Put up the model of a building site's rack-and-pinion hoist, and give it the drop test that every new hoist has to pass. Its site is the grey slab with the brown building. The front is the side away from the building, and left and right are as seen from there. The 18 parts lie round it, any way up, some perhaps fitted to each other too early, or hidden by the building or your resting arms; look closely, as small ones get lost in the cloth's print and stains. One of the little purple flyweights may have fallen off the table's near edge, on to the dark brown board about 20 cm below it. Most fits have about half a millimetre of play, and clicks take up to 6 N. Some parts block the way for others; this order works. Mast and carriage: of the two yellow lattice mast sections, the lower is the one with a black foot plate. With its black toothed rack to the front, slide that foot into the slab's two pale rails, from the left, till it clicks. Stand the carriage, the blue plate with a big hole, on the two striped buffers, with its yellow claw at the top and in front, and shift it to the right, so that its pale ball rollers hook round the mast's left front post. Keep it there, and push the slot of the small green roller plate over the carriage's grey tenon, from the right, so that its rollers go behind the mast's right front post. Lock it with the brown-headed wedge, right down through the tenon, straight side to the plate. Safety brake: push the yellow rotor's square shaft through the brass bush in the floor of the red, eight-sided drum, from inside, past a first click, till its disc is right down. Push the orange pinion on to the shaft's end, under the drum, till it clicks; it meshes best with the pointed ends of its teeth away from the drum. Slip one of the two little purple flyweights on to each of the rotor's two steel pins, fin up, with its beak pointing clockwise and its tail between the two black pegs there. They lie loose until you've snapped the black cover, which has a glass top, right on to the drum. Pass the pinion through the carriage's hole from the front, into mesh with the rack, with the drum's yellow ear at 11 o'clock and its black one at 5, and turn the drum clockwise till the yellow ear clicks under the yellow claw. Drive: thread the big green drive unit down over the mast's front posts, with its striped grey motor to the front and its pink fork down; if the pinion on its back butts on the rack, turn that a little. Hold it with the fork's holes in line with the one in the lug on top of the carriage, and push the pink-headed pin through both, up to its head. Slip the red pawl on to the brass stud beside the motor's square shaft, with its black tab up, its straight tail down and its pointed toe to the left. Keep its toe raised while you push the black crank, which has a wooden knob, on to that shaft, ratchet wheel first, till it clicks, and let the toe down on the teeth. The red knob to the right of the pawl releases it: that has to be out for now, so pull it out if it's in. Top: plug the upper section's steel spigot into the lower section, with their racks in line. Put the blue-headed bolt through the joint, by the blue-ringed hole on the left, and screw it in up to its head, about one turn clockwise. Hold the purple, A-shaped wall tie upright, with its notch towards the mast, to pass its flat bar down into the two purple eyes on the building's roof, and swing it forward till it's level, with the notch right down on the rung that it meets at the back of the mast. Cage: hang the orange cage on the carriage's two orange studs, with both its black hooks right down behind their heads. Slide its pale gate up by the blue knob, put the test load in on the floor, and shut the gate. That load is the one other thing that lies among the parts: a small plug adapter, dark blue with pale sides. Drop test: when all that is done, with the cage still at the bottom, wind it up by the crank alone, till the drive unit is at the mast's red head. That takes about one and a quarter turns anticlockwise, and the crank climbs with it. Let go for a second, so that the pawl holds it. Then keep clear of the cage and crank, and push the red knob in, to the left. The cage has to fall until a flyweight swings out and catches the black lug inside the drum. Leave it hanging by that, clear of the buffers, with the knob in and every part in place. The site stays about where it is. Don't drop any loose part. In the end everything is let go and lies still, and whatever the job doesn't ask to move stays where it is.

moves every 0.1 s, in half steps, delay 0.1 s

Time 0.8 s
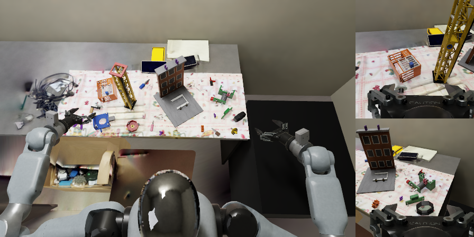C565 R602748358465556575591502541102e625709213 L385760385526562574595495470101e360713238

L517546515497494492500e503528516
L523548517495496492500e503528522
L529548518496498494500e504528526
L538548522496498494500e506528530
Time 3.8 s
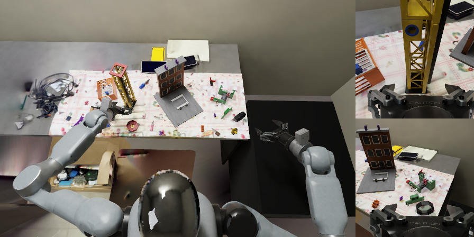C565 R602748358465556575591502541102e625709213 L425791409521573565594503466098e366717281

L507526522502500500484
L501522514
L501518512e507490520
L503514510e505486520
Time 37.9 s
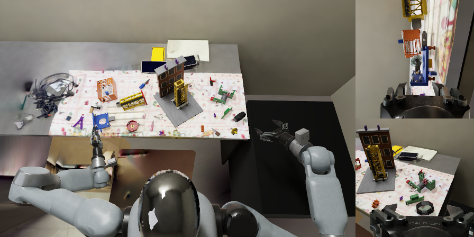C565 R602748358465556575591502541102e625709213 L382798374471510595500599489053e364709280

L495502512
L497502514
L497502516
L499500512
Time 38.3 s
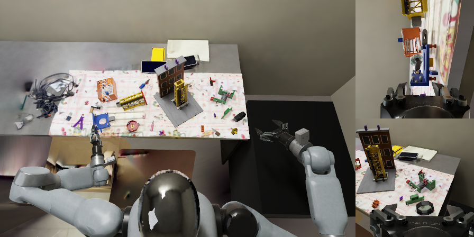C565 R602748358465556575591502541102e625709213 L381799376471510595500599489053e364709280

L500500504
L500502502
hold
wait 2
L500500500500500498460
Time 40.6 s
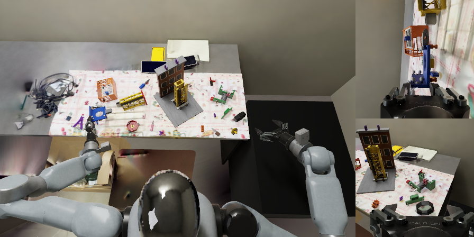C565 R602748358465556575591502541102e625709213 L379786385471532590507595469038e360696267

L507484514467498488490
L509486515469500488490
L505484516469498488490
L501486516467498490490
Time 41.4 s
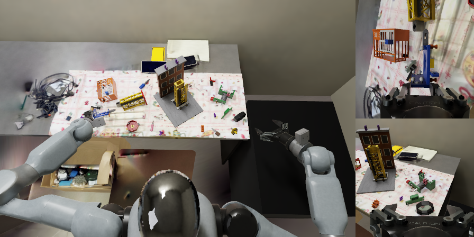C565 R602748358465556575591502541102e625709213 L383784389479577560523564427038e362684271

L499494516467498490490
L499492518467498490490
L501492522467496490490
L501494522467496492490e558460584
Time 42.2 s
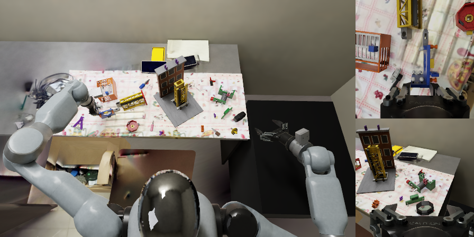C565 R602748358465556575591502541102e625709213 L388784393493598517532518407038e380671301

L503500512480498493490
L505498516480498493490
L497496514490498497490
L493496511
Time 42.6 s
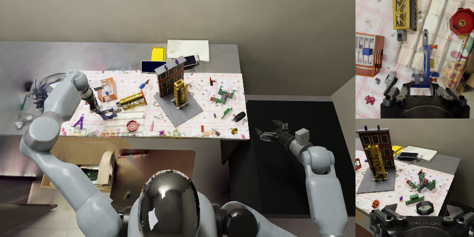C565 R602748358465556575591502541102e625709213 L389785394497600502533503406038e387673310

L496498502
hold
hold
L500506500
L500512500
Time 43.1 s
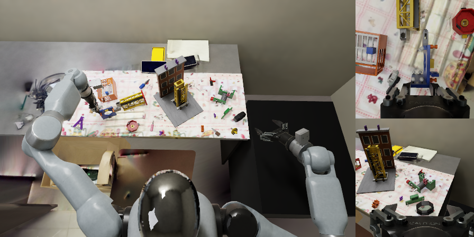C565 R602748358465556575591502541102e625709213 L389784395497600502533503406038e388674311

L500516500
L500514500
L500508502
L502502502
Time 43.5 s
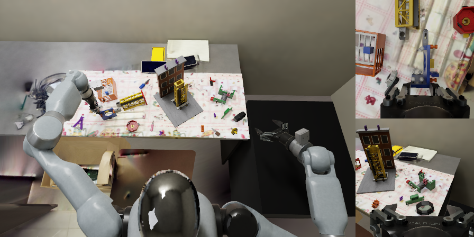C565 R602748358465556575591502541102e625709213 L388787394497600502533503406038e388675312

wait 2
L500500500500500500514
L500500500500500500512
L500500500500500500510
hold
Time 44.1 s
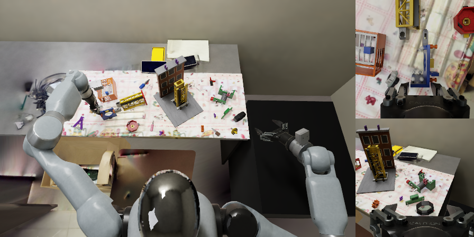C565 R602748358465556575591502541102e625709213 L388787394497600502533503406047e388675312

hold
hold
L500474500500500500512
L500450500500500498512
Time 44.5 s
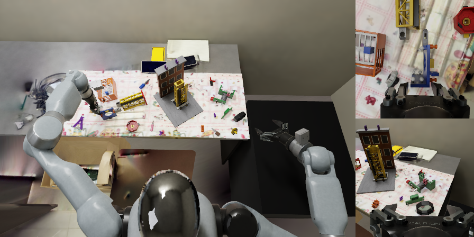C565 R602748358465556575591502541102e625709213 L389786394497600502533502406050e388675311

L494458500507500486508
L486484495510500473500
L481498489512498469500
L486496495512498469500
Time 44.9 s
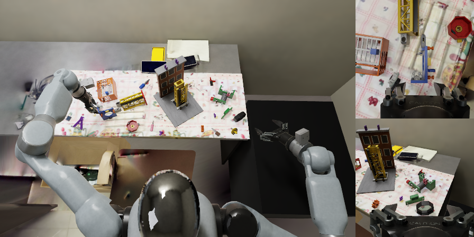C565 R602748358465556575591502541102e625709213 L388780394511599507533503406059e383675306

L486504497512498467500
L484512497512498469500
L484520495509498477500
L490518497505498486500
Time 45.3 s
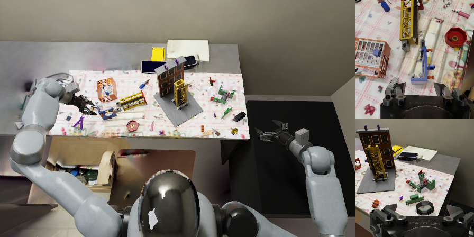C565 R602748358465556575591502541102e625709213 L386781393533593515535503406059e376681300

L494514500503500490500
L494512500503500492500
L492514499504500494500
L494514498503500492500
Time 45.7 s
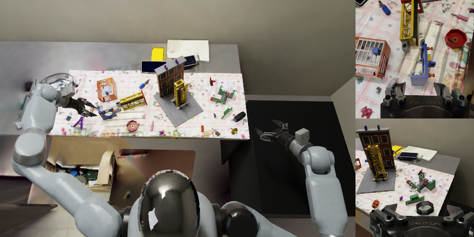C565 R602748358465556575591502541102e625709213 L385784393540590518535503406059e375686300

L494514498501498492500
L494508498
hold
hold
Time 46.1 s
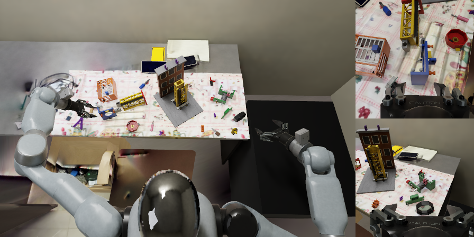C565 R602748358465556575591502541102e625709213 L385786393544588519535503407059e375689300

hold
L506514504
L514526505
L516530505
L514520505
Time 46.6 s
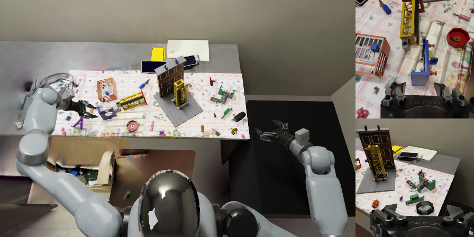C565 R602748358465556575591502541102e625709213 L386790393544588519536503407059e375690301

L510516503
L508514503
L508514503
L510514503
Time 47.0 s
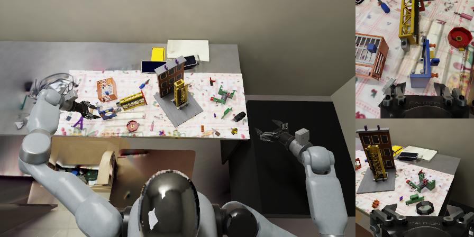C565 R602748358465556575591502541102e625709213 L388793394544588519536503407059e376691302

L508514503
L508514503
L506510504
L502504502
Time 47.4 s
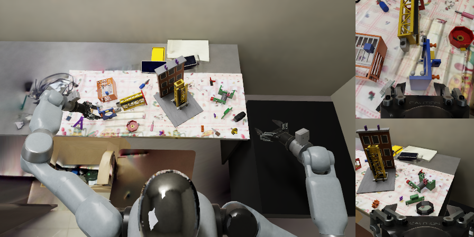C565 R602748358465556575591502541102e625709213 L389796395544588519535503407059e377693303

hold
hold
hold
L502500502500502500460
L500500500500502500460
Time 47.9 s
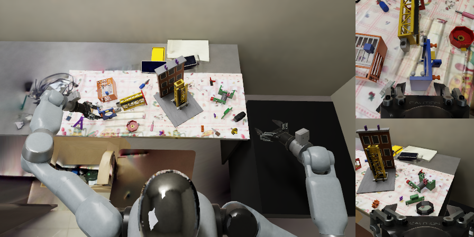C565 R602748358465556575591502541102e625709213 L389796395544588519535503406054e377693303

L500500500500500500460
L500500500500500500464
L500500500500500500464
L500500500500500500464
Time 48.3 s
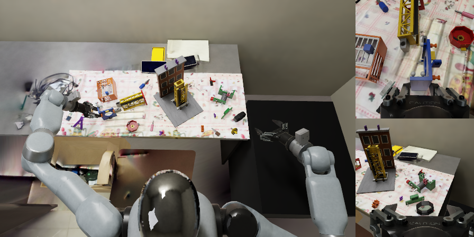C565 R602748358465556575591502541102e625709213 L390796395544588519535503406038e377693303

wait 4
L508478499
L514458499500498498490
L540462497504494496490
L562480492504492494490
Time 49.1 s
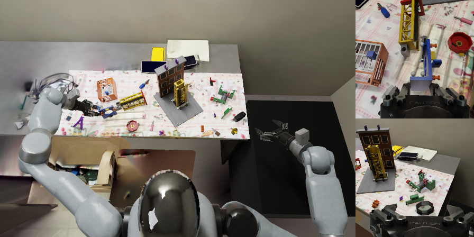C565 R602748358465556575591502541102e625709213 L392790396544587521537504407038e376690301

L579488485501496492490
L557492488
L555488486502498494490
L561484486504494494490
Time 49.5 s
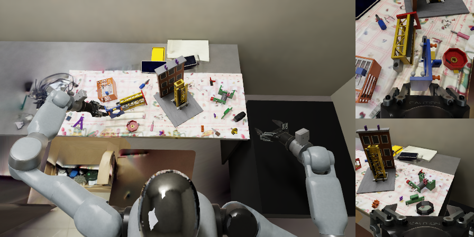C565 R602748358465556575591502541102e625709213 L404788394546585524541504409038e372686295

L575480481504496494490
L555486484
L553484482502498494490
L559482480504494494490
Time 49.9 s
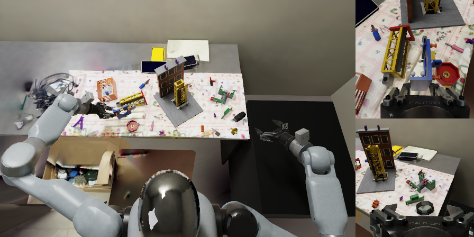C565 R602748358465556575591502541102e625709213 L415785391548583528544504410038e369685290

L572478473506498494490
L555484480504500494490
L553484480502500494490
L557482478504496496490
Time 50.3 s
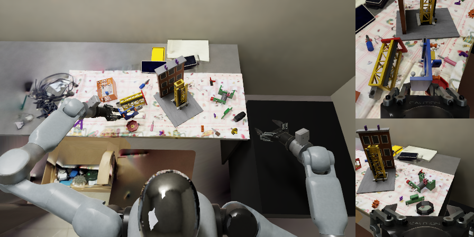C565 R602748358465556575591502541102e625709213 L426782387550581531547505412038e367684285

L572476471504498494490
L553484476
L551484481504500496490
L557482480506496496490e491512483
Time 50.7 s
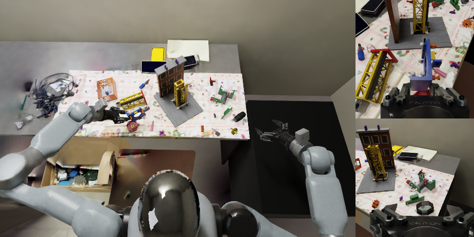C565 R602748358465556575591502541102e625709213 L437779383552578534549505413038e365684282

L572480471504498494490
L551486479
L551488481502500498490
L559486482502496498490
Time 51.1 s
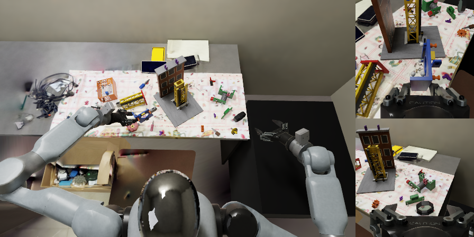C565 R602748358465556575591502541102e625709213 L448776380553576537551506414038e364686279

L577482475502498496490
L553490482
L553494486
L562494492500496498490
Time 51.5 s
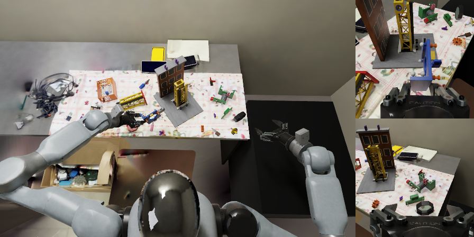C565 R602748358465556575591502541102e625709213 L459773377554575539553507415038e365685281

L577492489
L551496489
L550502503498500502490
L559508514496496502490
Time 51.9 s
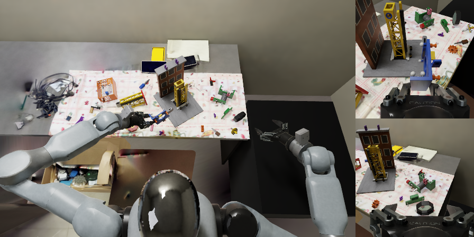C565 R602748358465556575591502541102e625709213 L471772376553574540555506416038e368684288

L573508515496498502490
L543506513e533478548
L536512524496500504490e544474553
L537524542495498508490
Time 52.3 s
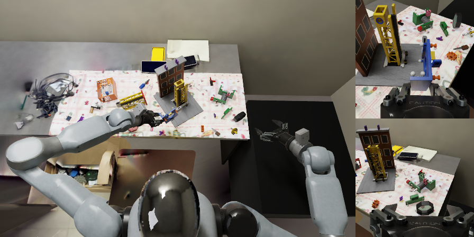C565 R602748358465556575591502541102e625709213 L483774378552576539556504417038e375682299

L547526549495500508490
L528516534496500506490
L521516543496500506490
L526524554495500508490e568480554
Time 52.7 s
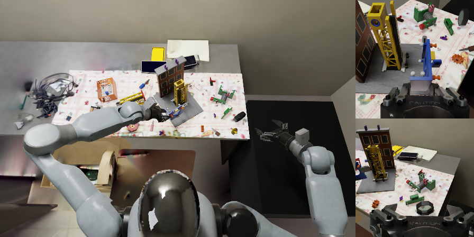C565 R602748358465556575591502541102e625709213 L490779386548580535555504417038e386680311

L530526560495500508490e580476559
L513516545497500508490
L505516542498500506490
L506516538496500506490
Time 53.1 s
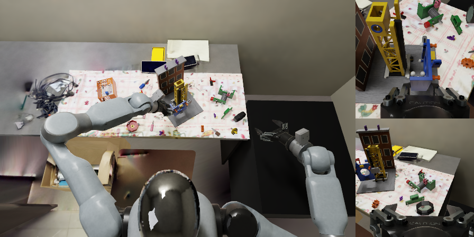C565 R602748358465556575591502541102e625709213 L495783395544584532555503416038e399678320

L504516534496500506490e550484525
L502510532e545478519
L500508526500500504490
L499508520498500504490
